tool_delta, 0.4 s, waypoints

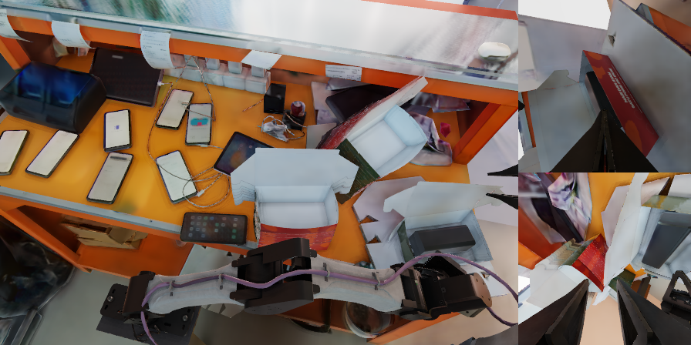R 498 592 368, -49 70 52, -6 57 -82, 37. L 417 728 247, 62 51 60, -36 86 -36, 0. Camera 812, 0 83 56, 100 0 0

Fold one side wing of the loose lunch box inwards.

R497503526498500502499 L497509502497498503500
